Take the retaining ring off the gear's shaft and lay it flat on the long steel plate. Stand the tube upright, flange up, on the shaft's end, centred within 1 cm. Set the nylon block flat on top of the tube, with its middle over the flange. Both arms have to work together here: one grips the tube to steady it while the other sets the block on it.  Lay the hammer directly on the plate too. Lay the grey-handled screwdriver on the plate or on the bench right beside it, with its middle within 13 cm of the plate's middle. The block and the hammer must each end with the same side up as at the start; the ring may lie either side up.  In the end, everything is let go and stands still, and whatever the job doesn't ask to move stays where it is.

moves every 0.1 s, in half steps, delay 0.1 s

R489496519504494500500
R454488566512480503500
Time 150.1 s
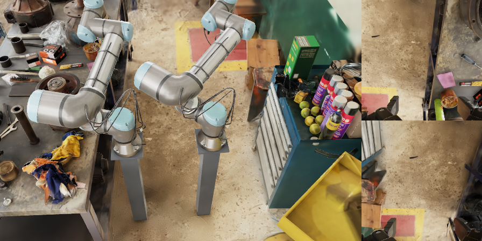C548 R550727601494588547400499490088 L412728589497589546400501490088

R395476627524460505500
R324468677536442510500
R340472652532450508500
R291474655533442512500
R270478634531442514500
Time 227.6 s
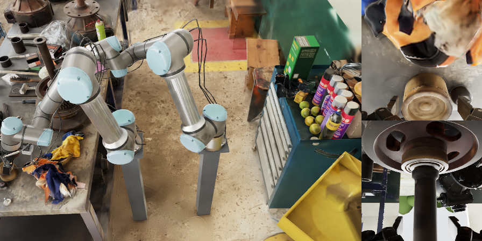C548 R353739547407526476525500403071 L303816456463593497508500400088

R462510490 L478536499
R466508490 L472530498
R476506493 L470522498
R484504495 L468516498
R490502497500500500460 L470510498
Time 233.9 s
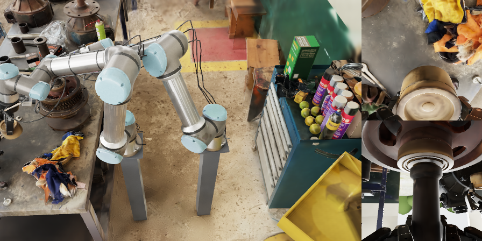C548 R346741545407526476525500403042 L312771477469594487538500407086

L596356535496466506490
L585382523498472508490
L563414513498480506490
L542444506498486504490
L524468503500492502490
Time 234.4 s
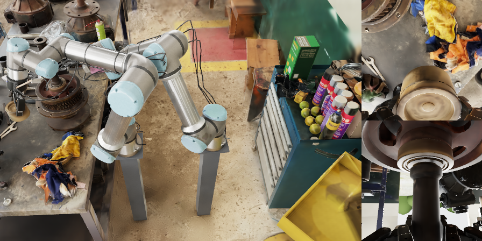C548 R346741545407526476525500403042 L327748484470593480555500416086

L512482501
L504492500
L502496500
hold
hold
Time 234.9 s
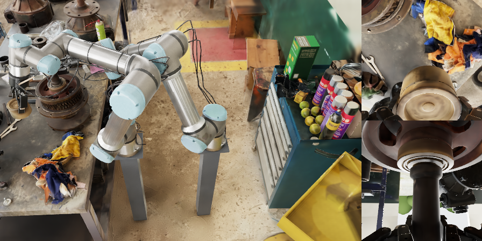C548 R346741545407526476525500403042 L330745484470593479557500418086

hold
L498494506
L495482518500496500490
L490460536502492498490
L485436557502486496490
L484410579504480496490
L485388599504474494490
L490370616504470494490
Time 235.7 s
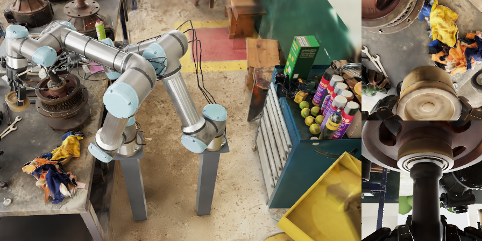C548 R346741545407526476525500403042 L328737490472594479561500421086

L499356628504466494490
L509346635502462496490
L523342635500460496490
L533342632498460498490
L543348623496460500490
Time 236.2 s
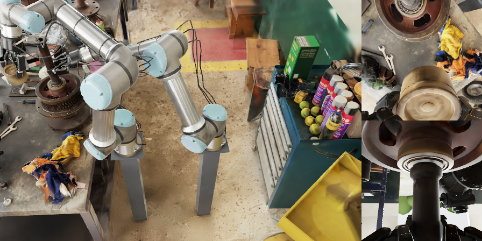C548 R346741545407526476525500403042 L328715509478595476574500433086

L552356613494462502490
L555370599494464504490
L556386583492468504490
L552404567494472506490
L545424551494476504490
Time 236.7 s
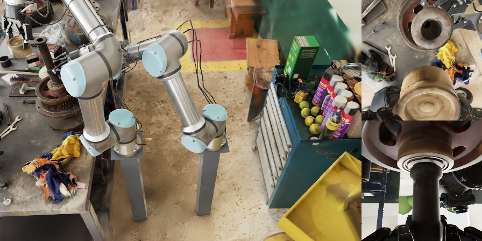C548 R346741545407526476525500403042 L336694526483594470586499449086

L534446536496482504490
L521466523496488502490
L511482513498494502490
L506492508
L502496504
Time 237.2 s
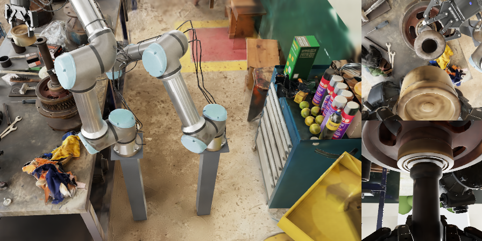C548 R346741545407526476525500403042 L340686531484593467590500457086

hold
hold
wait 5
L506504508
L511508517
L517512527
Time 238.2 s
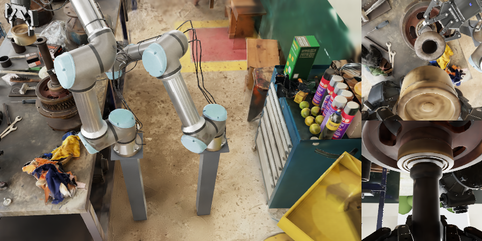C548 R346741545407526476525500403042 L341686532484593466590500457086

L520514533
L524514537
L524514539
L526514539
L526516539
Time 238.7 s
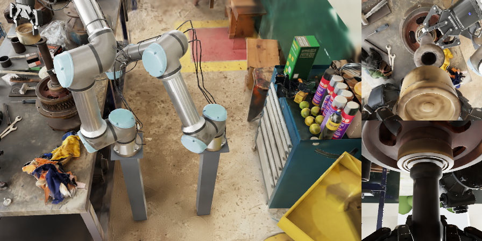C548 R346741545407526476525500403042 L343688537484593466590500457086

L526516539
L526516539
L520512529
L517516525
L513522519
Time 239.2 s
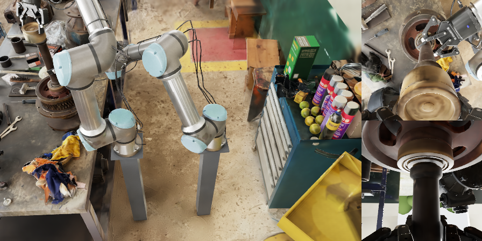C548 R346741545407526476525500403042 L347690543484593466590500457086

L509520515
L508520508
L506520504
L504514502
L502510500
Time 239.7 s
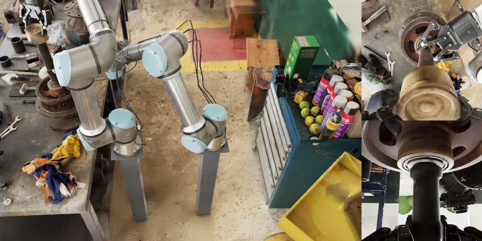C548 R346741545407526476525500403042 L348693545484593466590500457086

L502506500
hold
L502502500500500500514
hold
hold
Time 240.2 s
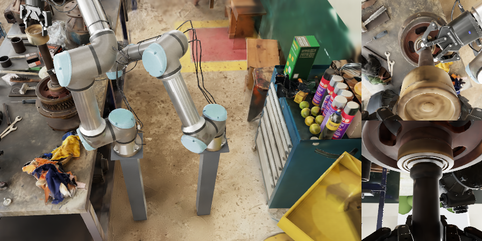C548 R346741545407526476525500403042 L348694545484593466590500457086

hold
hold
hold
L500492500
L500484500
L500474500
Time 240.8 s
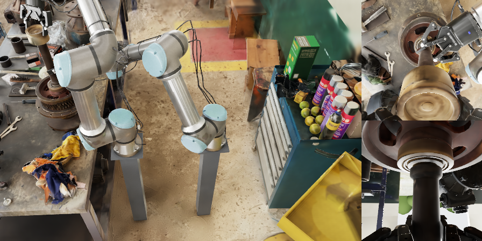C548 R346741545407526476525500403042 L348694545484593466590500457088

L500468500
L498464500
L498462502
L498466502
L498468500
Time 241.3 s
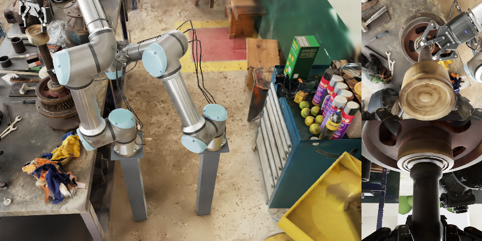C548 R346741545407526476525500403042 L348689545484593466590500457088

L500478500
L500484500
L500492500
L498496500
hold
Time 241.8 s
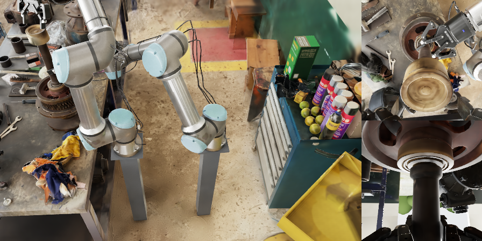C548 R346741545407526476525500403042 L348686545484593466590500457088

hold
hold
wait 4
R500500500500500500540 L502492504
R502500502500500500540 L504486506
R502500502500500500540 L504478508
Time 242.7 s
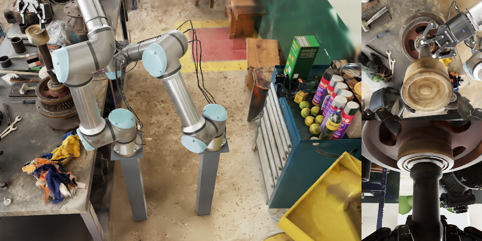C548 R346741545407526476525500403042 L348686545484593466590500457088

R502500502500500500540 L505474510
R510496503500500500538 L505472510
R518490503500500500522 L507472512
R526484505500500500507 L507472512
R530480506500500502507 L507472512
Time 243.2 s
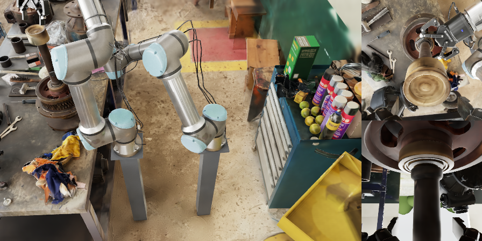C548 R347741546407526476525500403085 L349682546484593466590500457088

R526482505 L505478510
R526482505 L506480508
R524484505 L506482508
R524484505 L506482508
R524484505 L504482508
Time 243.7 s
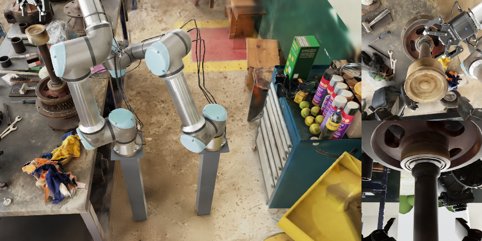C548 R351739547406526476525500403088 L349678547484593466590500457088

R522486503 L504484506
R520486503 L504486506
R518486503 L504488506
R514488503 L504490504
R514490503 L504494504
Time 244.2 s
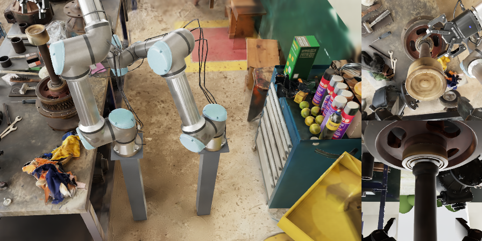C548 R354737548406526476525500403088 L350676548484593466590500457088

R512492503 L502496502
R512492503
R512492501
R512492501
R510492501
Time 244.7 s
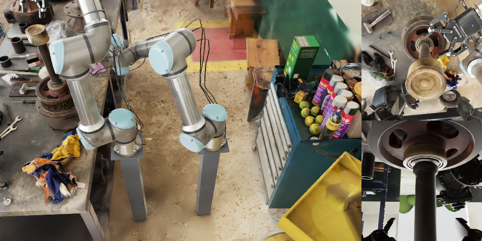C548 R356736548406526476525500403088 L350675548484593466590500457088

R510492501
R508492500
R506494500
R506494500
R506494500
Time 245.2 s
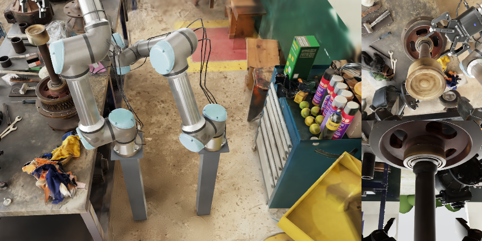C548 R357735548406526476525500403088 L350675548484593466590500457088

R506494500
R506494500
R508494500
R508494500
R508494500
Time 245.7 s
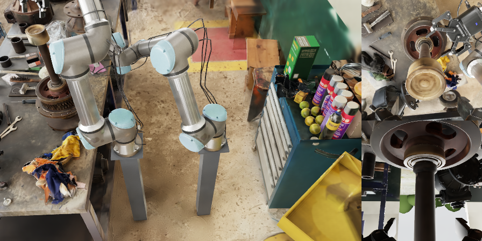C548 R358735549406526476525500403088 L350675548484593466590500457088

R508494500
R506496500
R504496500
hold
hold
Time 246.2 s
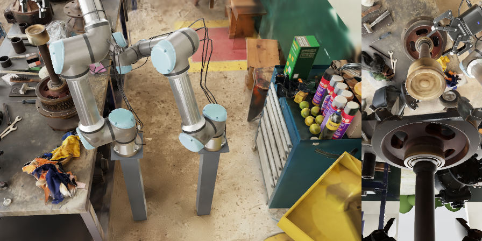C548 R359734549406526476525500403088 L350675548484593466590500457088

hold
hold
hold
hold
hold
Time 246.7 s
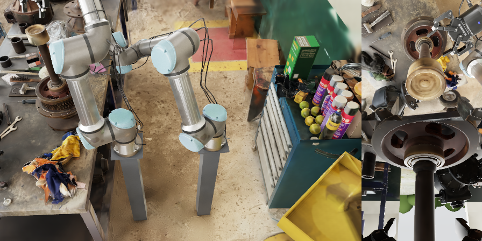C548 R359734549406526476525500403088 L350675548484593466590500457088

hold
hold
hold
hold
hold
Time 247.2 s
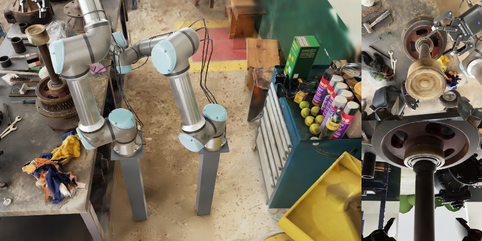C548 R359734549406526476525500403088 L350675548484593466590500457088

done
